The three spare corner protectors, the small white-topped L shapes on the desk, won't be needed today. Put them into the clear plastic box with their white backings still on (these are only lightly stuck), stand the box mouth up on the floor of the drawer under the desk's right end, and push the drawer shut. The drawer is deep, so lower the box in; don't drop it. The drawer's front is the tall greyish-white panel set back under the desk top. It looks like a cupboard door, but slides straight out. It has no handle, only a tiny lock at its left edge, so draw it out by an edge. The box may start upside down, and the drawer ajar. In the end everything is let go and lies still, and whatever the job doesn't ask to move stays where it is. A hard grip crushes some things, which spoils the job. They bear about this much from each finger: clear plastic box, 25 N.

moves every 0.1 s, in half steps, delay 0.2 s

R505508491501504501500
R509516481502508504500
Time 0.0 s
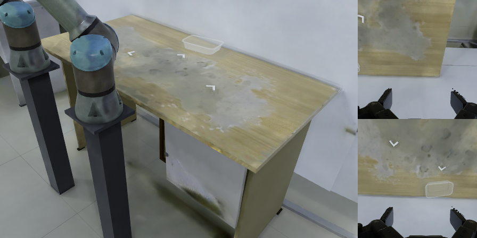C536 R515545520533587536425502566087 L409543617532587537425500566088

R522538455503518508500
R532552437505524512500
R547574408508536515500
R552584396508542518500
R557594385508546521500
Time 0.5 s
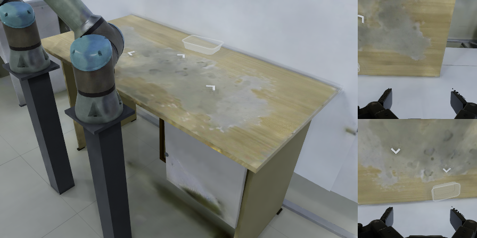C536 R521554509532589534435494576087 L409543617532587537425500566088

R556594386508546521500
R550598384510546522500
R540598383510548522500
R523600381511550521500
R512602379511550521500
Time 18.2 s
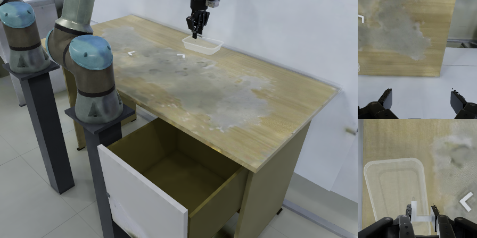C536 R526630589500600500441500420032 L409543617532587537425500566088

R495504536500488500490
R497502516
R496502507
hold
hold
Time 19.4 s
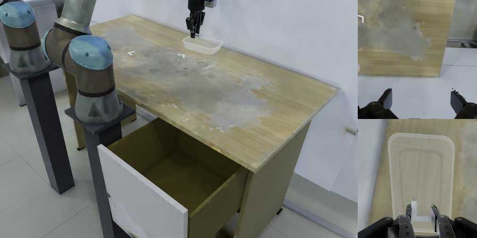C536 R525637596500600500448500415032 L409543617532587537425500566088

R499538499
R499530499
R499516499
R499508499
R499504499499498501514
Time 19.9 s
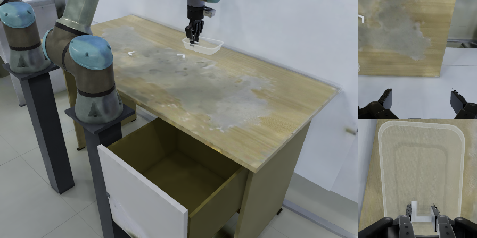C536 R525645596500600500448500415032 L409543617532587537425500566088

R500502500499498501509
R500502500499498501509
hold
hold
hold
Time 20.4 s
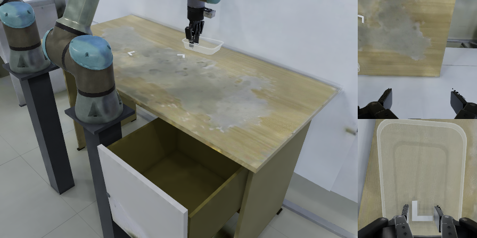C536 R524645596500600500449499414041 L409543617532587537425500566088

hold
R500488500
R500476500
R500440497
R500414494
R490416469501488499508
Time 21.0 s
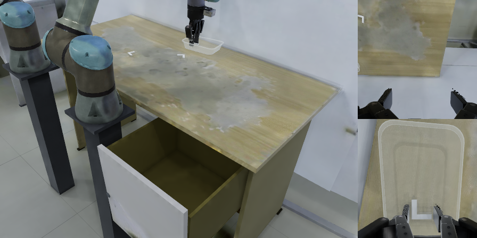C536 R524641596499600499449499414041 L409543617532587537425500566088

R480438444501474499508
R465468410501456499516
R459482393500448500509
R460500392500448500508
R463506403500454500500
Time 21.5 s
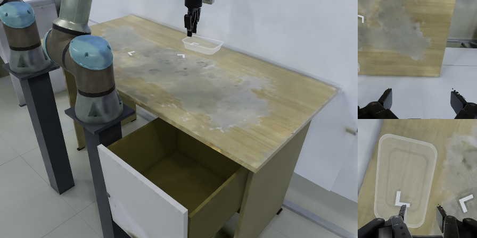C536 R519629582500600500471500404057 L409543617532587537425500566088

R470512422500464500500
R475510438500472500500
R485508460500482500500
R490506472500488500500
R496502486
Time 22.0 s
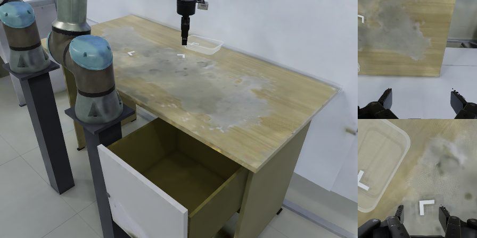C536 R512631565500600500499500400057 L409543617532587537425500566088

R498500493
hold
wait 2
R499510499
R500522497
R500544497
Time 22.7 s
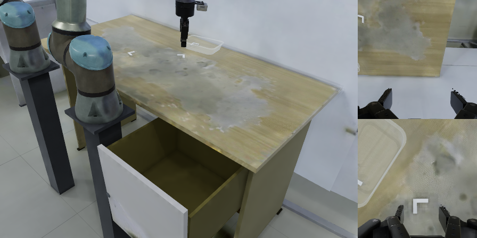C536 R511631563500600500501500400057 L409543617532587537425500566088

R500558497
R500558500
R500552500
R500538500
R499530499
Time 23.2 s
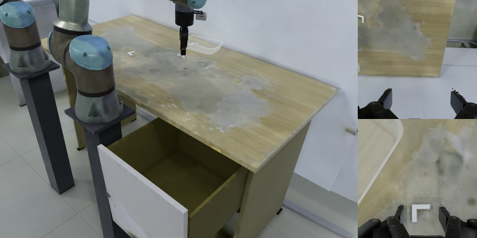C536 R511642563500600500501500400057 L409543617532587537425500566088

R499514499
R499508499
R500502500503500500460
R500502500503500500460
R501502499500500500460
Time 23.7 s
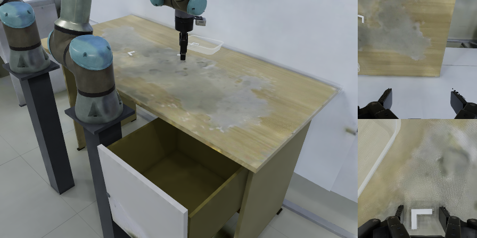C536 R511646563500600500501500400055 L409543617532587537425500566088

R501500499500500500460
R501500501500500500468
R499500501500500500468
R500500500500500500468
hold
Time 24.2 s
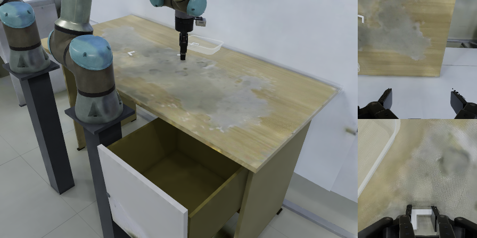C536 R511646563500600500501500400032 L409543617532587537425500566088

hold
hold
hold
R499488499
R500476500
R507442504
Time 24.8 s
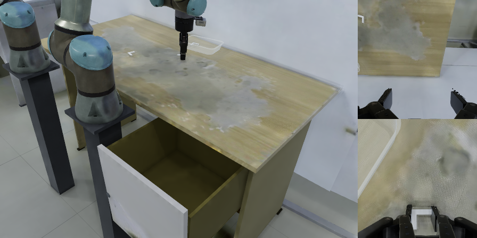C536 R511646563500600500501500400032 L409543617532587537425500566088

R513418509
R543420527501516499490
R568442544500534500490
R594468563500548500490
R602482569500550500490
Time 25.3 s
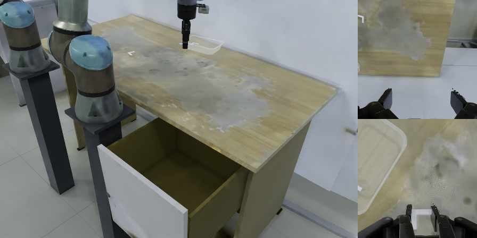C536 R517632567500600500492500400032 L409543617532587537425500566088

R599498567500548500490
R590506559500544500490
R572508546500534500490
R559508539500528500490
R538506526500518500490
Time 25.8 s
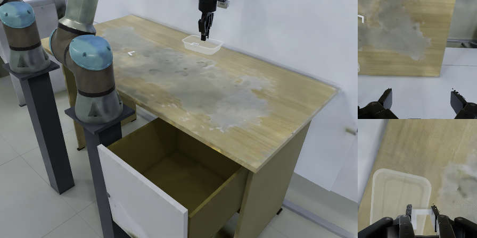C536 R538630581500600500457500410032 L409543617532587537425500566088

R525504517500512500490
R512502508
R506500503
hold
hold
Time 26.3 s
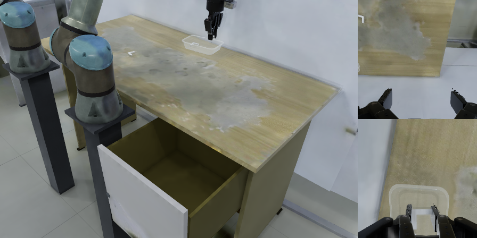C536 R544631584500600500449500414032 L409543617532587537425500566088

hold
R501510501
R503520503
R500538503500502500490
R500548503500504500490
R499552501
R499550501
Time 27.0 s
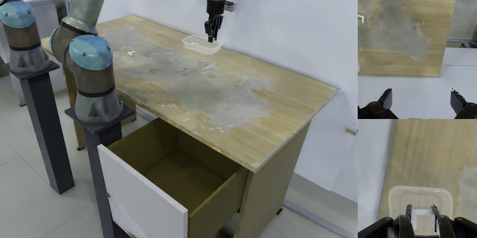C536 R544637585500600501448500415032 L409543617532587537425500566088

R497538500
R497530500
R497516500
R497508500
R499502501500500500514
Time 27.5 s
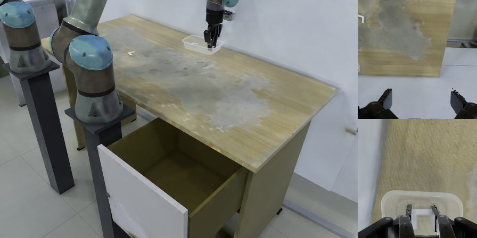C536 R544644585500600501447501415032 L409543617532587537425500566088

R499502501500500500509
R499502501500500500509
hold
hold
hold
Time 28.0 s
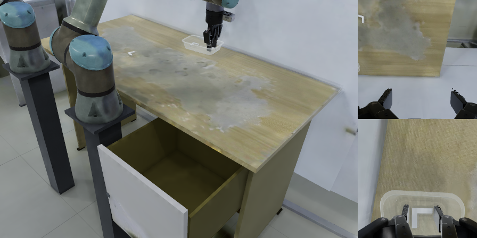C536 R544645585500600501447501415041 L409543617532587537425500566088

hold
R500486500
R500470500
R491428498500498500500
R484398497500496500500
R437412487500476500506
R397446477501460499506
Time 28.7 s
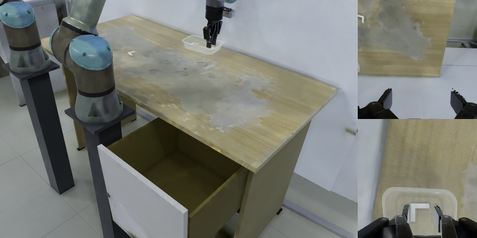C536 R542635584499600500448500414041 L409543617532587537425500566088

R361474470501448499510
R359474468501450499505
R357482468500448500510
R358486467500448500505
R357494468500448500506
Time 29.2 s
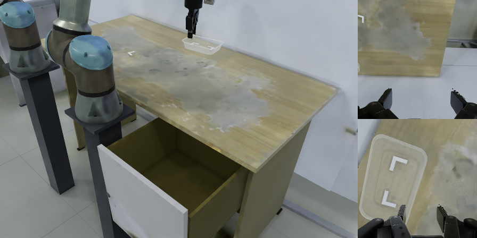C536 R514627578500600500482500402052 L409543617532587537425500566088

R355498467501448499500
R357506468501448499500
R358510467500448500500
R364514469500450500500
R371514470500454500500
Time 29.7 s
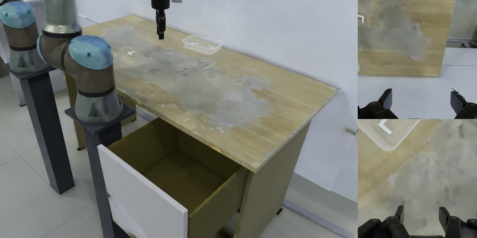C536 R480628570500600500524500403057 L409543617532587537425500566088

R392514476501462499500
R411510480500468500500
R443506486500478500500
R461504492500486500500
R483502498500494500500
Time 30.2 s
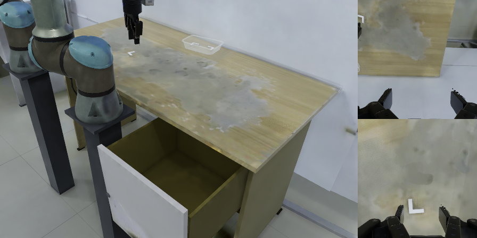C536 R456631564500600499551500414057 L409543617532587537425500566088

R493500499
hold
hold
hold
R501508501
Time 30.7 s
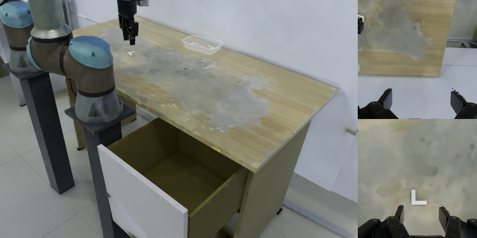C536 R454631564500600499554500416057 L409543617532587537425500566088

R503520503
R506542505
R506556505
R504556504
R501550501
R501536501
R500528500
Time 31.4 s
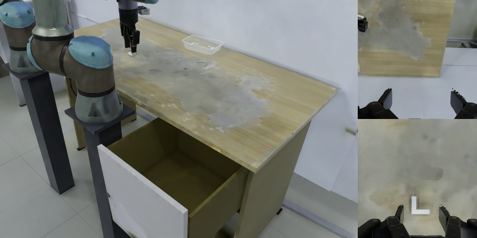C536 R455642565500600500554500416057 L409543617532587537425500566088

R500514500
R500508500
R500502500501500499460
R500502500501500499460
R500500500500500500460
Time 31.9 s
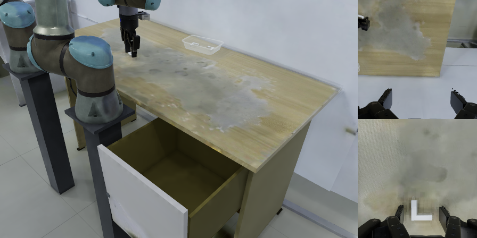C536 R455646565500600500554500416056 L409543617532587537425500566088

R500500500500500500460
R501500501500500500468
R501500501500500500468
R500500500500500500468
hold
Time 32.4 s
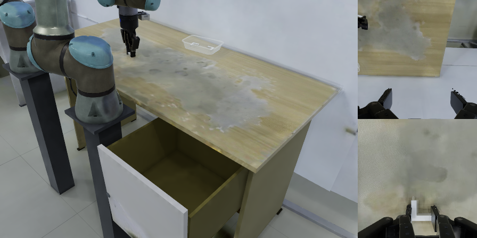C536 R455646565500600500554500416032 L409543617532587537425500566088

hold
hold
hold
R499486499
R500472500
R510440504
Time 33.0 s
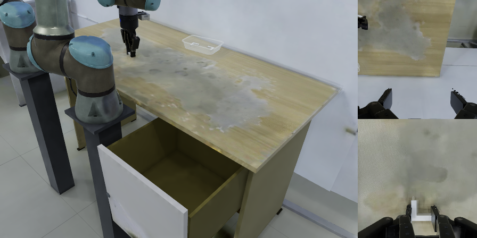C536 R455645565500600500554500416032 L409543617532587537425500566088

R517416508
R556424521501520501490
R587448532501540501490
R617474543500554500490
R623478545500554500490
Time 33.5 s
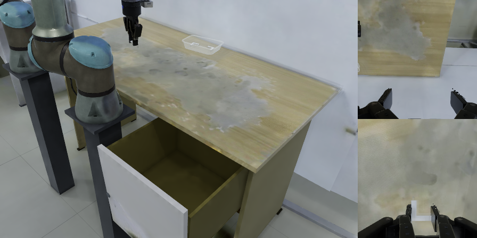C536 R464631568500600500544500410032 L409543617532587537425500566088

R630486546500554500490
R631488545500554500490
R631494545500554500490
R631498545500554500490
R631506545500554500490
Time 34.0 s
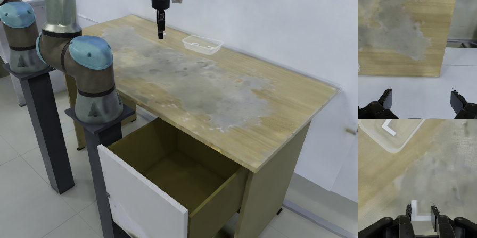C536 R493628578500600500502500400032 L409543617532587537425500566088

R630510546500554500490
R623512543500550500490
R610512539500546500490
R590510532500536500490
R574510526500530500490
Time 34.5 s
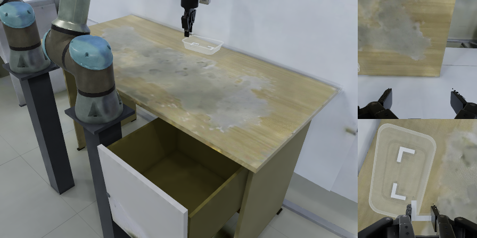C536 R521630588500600500462500408032 L409543617532587537425500566088

R549506517500518500490
R533504511500514500490
R514502505
R506502503
hold
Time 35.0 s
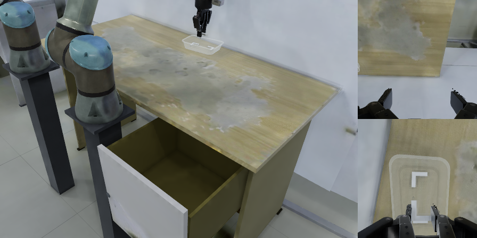C536 R532631592500600500447500415032 L409543617532587537425500566088

hold
R501512501
R501522501500498500490
R499538499
R497548497500496500490
R497552497
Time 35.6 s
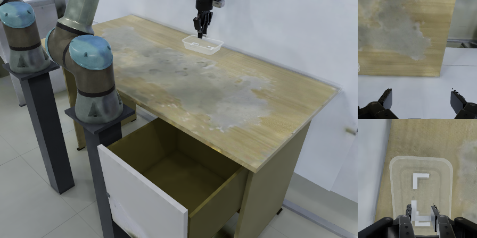C536 R533634592500600500448500415032 L409543617532587537425500566088

R499550499
R499538499
R499528499
R499514499
R499508499
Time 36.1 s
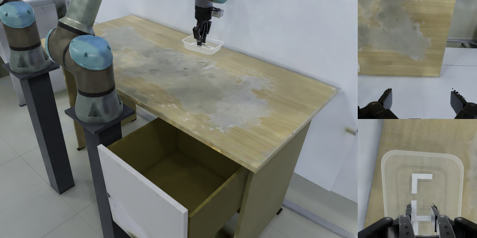C536 R533644592500600500449500414032 L409543617532587537425500566088

R500504500500500500514
R500504500500500500509
R500502500500500500510
hold
hold
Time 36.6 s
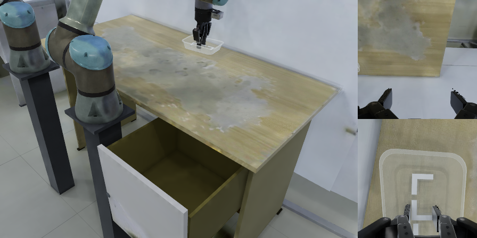C536 R533645592500600500449500414042 L409543617532587537425500566088

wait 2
R500484500
R499468499
R503436497
R504416496
R507428490500510503500
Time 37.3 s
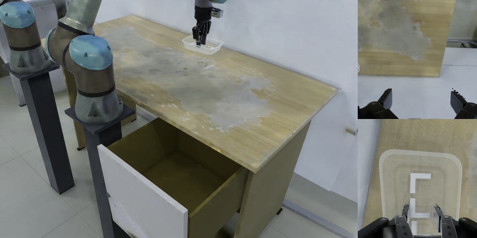C536 R532641591500600500449500414041 L409543617532587537425500566088

R506454487499520507500
R507478480498542514494
R509480475497556519494
R511486470494568522489
R514488467493568523495
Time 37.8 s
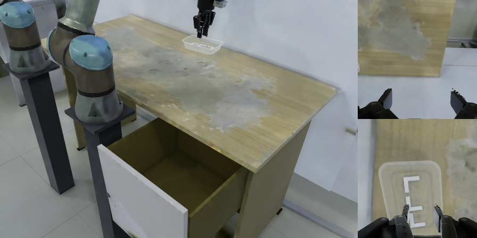C536 R533631587491600499431493428035 L409543617532587537425500566088

R518492468494570524491
R518494471494570524495
R526498477494570524494
R530500481494570524500
R540502488496570526500
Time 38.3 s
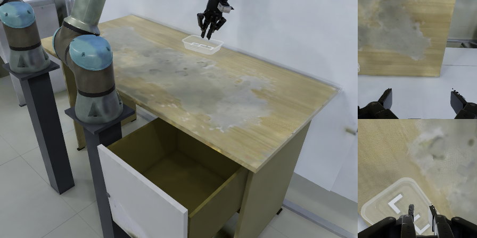C536 R536629580473596504407474475025 L409543617532587537425500566088

R544502493497570524500
R548504500497570524500
R548504503496568523500
R543504503497558521500
R537504501497550519500
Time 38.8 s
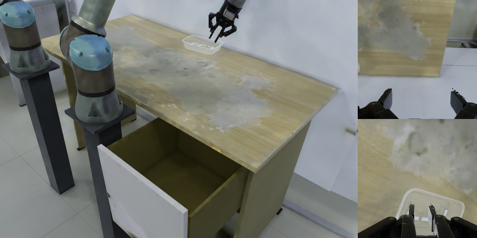C536 R546630578460590520415456528024 L409543617532587537425500566088

R524502500498534511500
R518500500499522507500
R509498502500508503500
R504500501
hold
